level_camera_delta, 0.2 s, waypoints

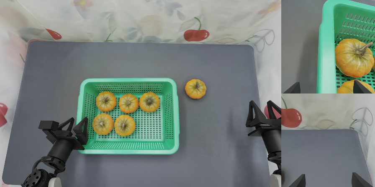R 354 512 79, 1 33 94, 100 2 -2, 50. L -232 570 35, 17 55 82, 96 -27 -3, 55. Camera 672, -3 97 22, 100 3 0

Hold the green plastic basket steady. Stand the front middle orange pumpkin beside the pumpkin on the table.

R480500510500500500499 L501502499500500501501
